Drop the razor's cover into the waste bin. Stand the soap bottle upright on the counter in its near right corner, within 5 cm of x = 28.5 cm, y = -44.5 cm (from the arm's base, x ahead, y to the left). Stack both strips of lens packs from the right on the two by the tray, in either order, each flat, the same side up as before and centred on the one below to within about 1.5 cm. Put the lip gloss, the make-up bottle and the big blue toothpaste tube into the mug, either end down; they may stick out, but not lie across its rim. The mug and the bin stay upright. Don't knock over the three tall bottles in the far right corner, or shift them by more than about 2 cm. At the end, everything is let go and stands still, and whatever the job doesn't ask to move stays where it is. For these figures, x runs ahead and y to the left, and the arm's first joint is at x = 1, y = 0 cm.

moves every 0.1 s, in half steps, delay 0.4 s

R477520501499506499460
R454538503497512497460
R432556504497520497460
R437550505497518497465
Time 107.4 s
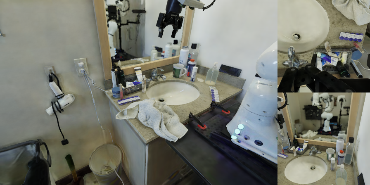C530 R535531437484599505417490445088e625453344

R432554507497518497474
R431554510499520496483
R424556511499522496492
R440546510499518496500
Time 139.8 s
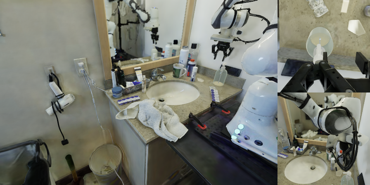C530 R649577496504600505435499576054e620459390

R520490490505506490500
R522488491505506490500
R522488491505506490500
R517490495505506490500
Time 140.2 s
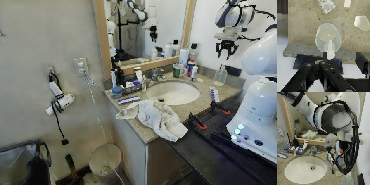C530 R653574493508599508435499576054e621456384

R513492497503504492500
R509494498503504495500
R507496499502504496500
R508496501502504496500
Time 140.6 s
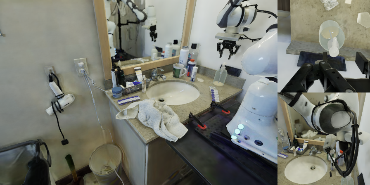C530 R655573491511599509436500577054e621456382

R508496501502504496500
R507496502
hold
hold
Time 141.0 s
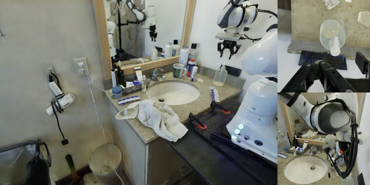C530 R656573491512599510436500577054e621455381

hold
hold
hold
hold
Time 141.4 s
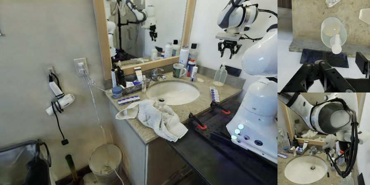C530 R657572491513599511437500578054e621455381

R504528502500498500500
R507552505500494500500
R510558505499494499500
R511566509497494500500
R513562512
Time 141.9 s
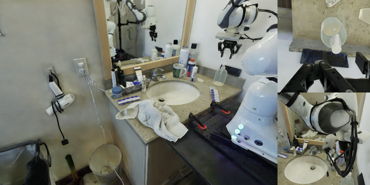C530 R657572491514598511438500578054e621455381

R513556515
R512550513
R509538513
R509534513
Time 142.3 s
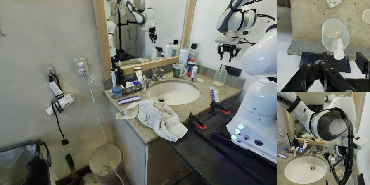C530 R657577490514598511437500578054e621456383

R511530512
R511530512
R511532512
R511534512
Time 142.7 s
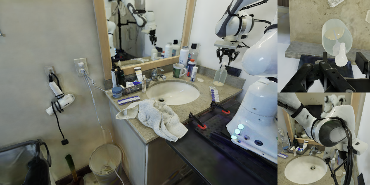C530 R658584491515598511437501577054e620458388

R508530512
R508524512
R506518510
R506514510
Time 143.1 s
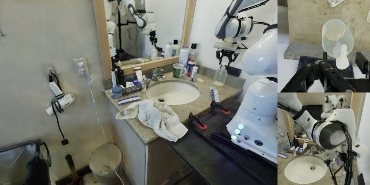C530 R658586491515598511437501577054e620458389

R506512510
R506512510
R506512510
R505508512
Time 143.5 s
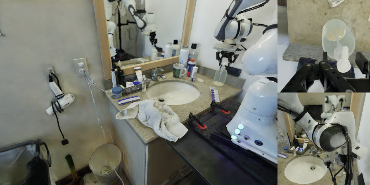C530 R658588491515598511437501577054e620459391

R501506510
R498502507
R497500503
hold
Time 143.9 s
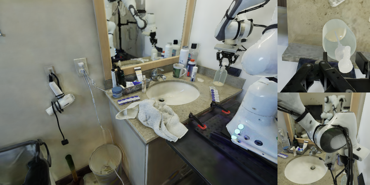C530 R659589492514598511436500577054e620460392

R500496497
R500496497
R499498496
R499498496
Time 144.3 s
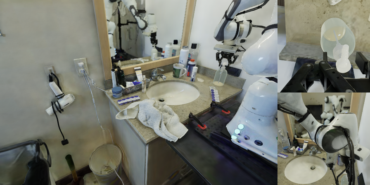C530 R659590493513599511435501576054e620460394

R499498496
R499498496
R499498496
R499498496
R499498496
R499498496
R499498496
R499498496
R499498496
R499498496
R499498496500500500460
R499498496500500500460
R499498496500500500460
R500498497500500500460
R499498499500500500467
R500500500500500500476
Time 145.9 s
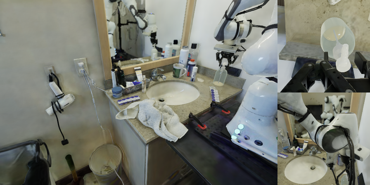C530 R659590493513599511435500576047e620460394

R500500500500500500481
R500500500500500500481
R502470485500500500481
R505440469
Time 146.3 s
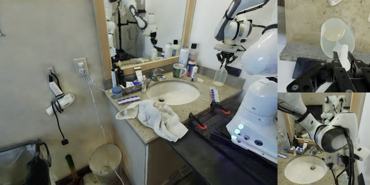C530 R659590493513599511436500576019e621460393

R518438444
R532446424
R537464412
R528480430
R529500442
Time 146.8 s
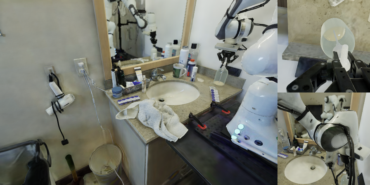C530 R659588492513599510436500577019e621459391

R530510458
R535518467
R535518477503496495490
R532512488503496495490
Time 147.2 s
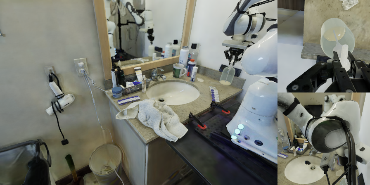C530 R664582480512599510437500578019e623455380

R524512497505496493490
R518514505506496495490
R516516510506496495490
R515518511504496496490
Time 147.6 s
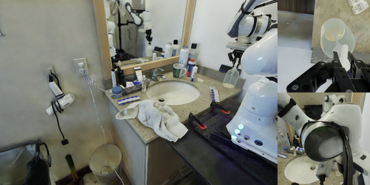C530 R668584474511599509437501578019e624454377

R516522512503496495490
R518524514503496495490
R517522517503498495490
R517516517
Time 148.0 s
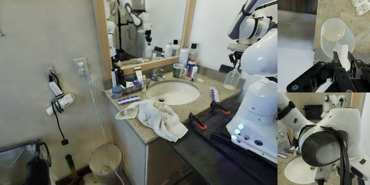C530 R668586472512599509437500577019e624454377

R517510517
R516506518
R516506518
R516506518
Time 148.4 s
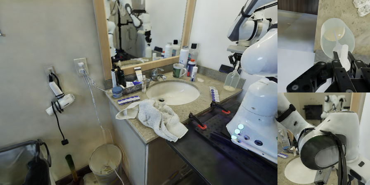C530 R668588471512599509436501577019e624455378

R516506515
R513504512
R511502509
R507498507
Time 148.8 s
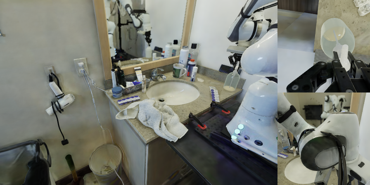C530 R669589472512599509436501577019e624455379

R501498504
hold
hold
hold
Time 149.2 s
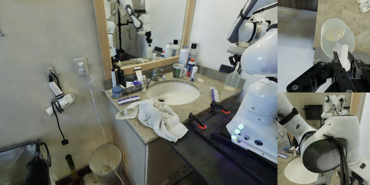C530 R670590473514598511436501577019e624455381

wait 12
R496498498500500503540
R497498497500500503540
R499498499500500500540
R499498499500500500540
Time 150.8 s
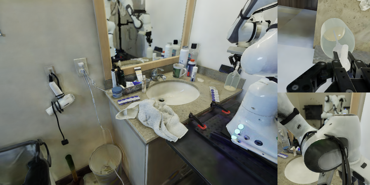C530 R671589474514598511436501577019e624456381

R497456500500500500535
R497416500500500500526
R477392523499496501517
R459384541499494501509
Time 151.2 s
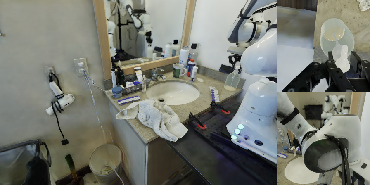C530 R671589474514598511436500577041e624455381

R444428555497492503500
R438476563494490502500
R439518567491492502500
R458532555491494502500
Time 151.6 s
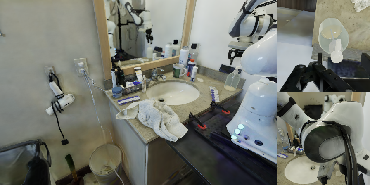C530 R668580475512599510434500576071e624454376

R464544561490494501500
R465548566493492501500
R456550574491492502500
R465544563493494501500
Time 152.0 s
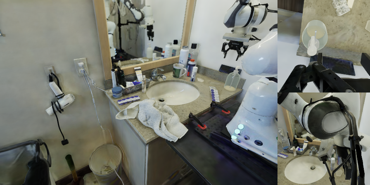C530 R658573482508599510430498572071e623454374

R465546566493492501500
R462548568493492501500
R453550574491490502500
R465544563493492501500
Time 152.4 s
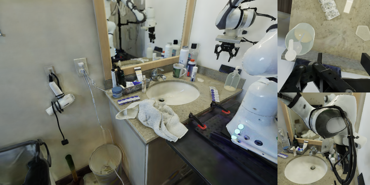C530 R650578489505600507427499569071e620456383

R462548566493492501500
R460552567494492502500
R456554568493492504500
R464550561494492502500
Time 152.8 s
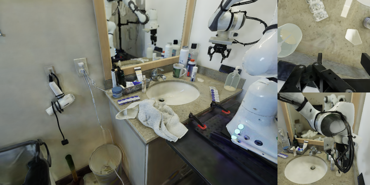C530 R643582496503600505425499566071e618459391

R479558548494496500500
R492562536
R498564525
R501560523497500500500
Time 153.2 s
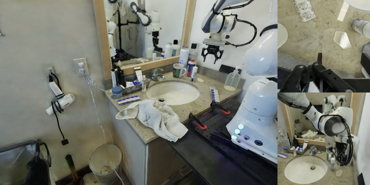C530 R634587504500600502421499562071e616463399

R503554521
R504546523
R506544522
R506542522
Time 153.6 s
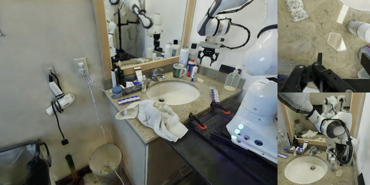C530 R631593508500600500420500560071e614467405

R506542522
R507542520
R509536519
R509532519
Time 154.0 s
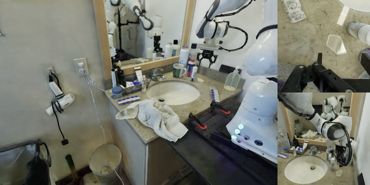C530 R630596508499600498420500560071e613470408

R510526518
R510524518
R510522518
R509522516
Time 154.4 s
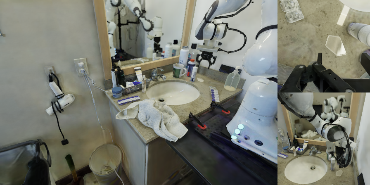C530 R630599509499600498420501560071e613471410

R509522513
R508516509
R504508504
hold
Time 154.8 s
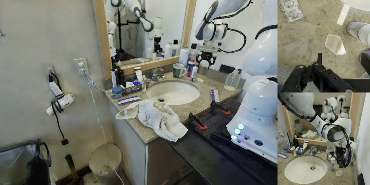C530 R630600509500600499420500560071e613471410

R499496501
R497494500
R497496497
R499498496
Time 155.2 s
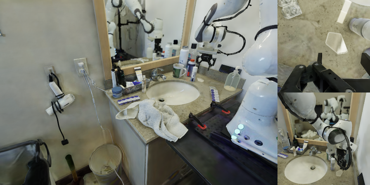C530 R631603511500600500420500560071e613473412

R500498494
R500498494
R500498494
R500498494
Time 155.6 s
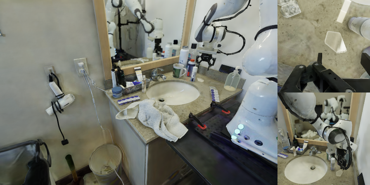C530 R631602512500600500420500560071e613473412

R500498494
R500498494
R499498496
R499498496
R499498496
R499498496
R499498496
R497528497499496501500
R497556500499492501500
R499572501500492500500
R501586510
R505588514
R505582517
R504570520
R504556520
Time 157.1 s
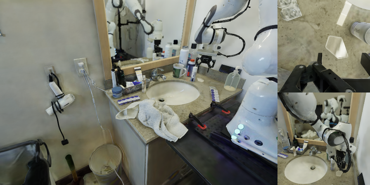C530 R630607509499600498419500558071e613475414

R504546523
R504538526
R504536526
R504536526
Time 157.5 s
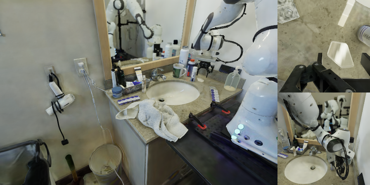C530 R630617508499600498418501557071e613479418

R503536524
R503536524
R503532524
R503528524
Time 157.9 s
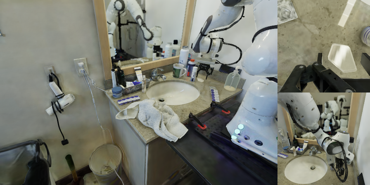C530 R630621508499600498418501557071e613481420

R503522524
R503518524
R503516524
R504516523
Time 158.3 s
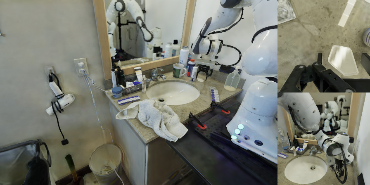C530 R630623508499600498418501557071e613482421

R504516520
R503514513
R501508507
R500502503
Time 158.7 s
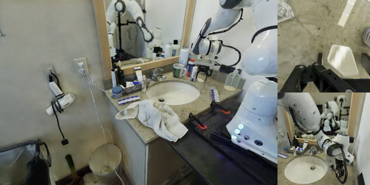C530 R630624509500600499418500557071e613483422

hold
R499494499
R500496497
R499496496
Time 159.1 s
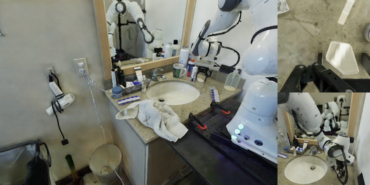C530 R631627511500600500418500557071e613485423

R499496496
R499496496
R499496496
R499496496
R499496496
R499496496
R499496496
R499496496
R499496496
R499498496
R500498494
R499500493
R499500496
hold
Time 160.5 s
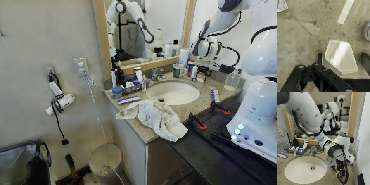C530 R631626512500600500418500557071e613486423

hold
hold
R500500500500500500460
R499500499500500500460
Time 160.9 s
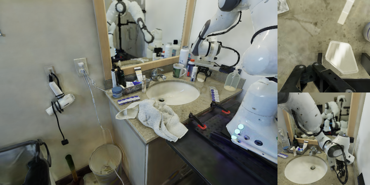C530 R631626512500600500418500557071e613485423

R499500499500500500460
R500500500500500500460
R500500500500500500460
R500500500500500500460
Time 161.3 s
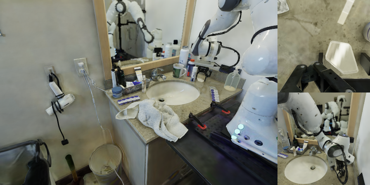C530 R631626512500600500418500557068e613485423

R503460495500500500460
R508420488
R513382481
R517358474
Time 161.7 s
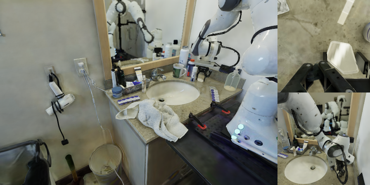C530 R631626511500600500418500557055e613485423

R515352466
R512354460
R491368444498498494490
R471380434498498494490
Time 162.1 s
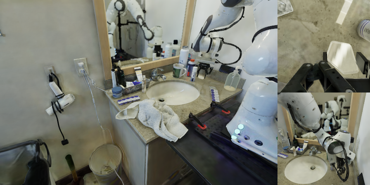C530 R631617511498600501419498558055e614480419

R449412427498500494490
R438440427498502494490
R434462428499502493490
R458480446499502493490
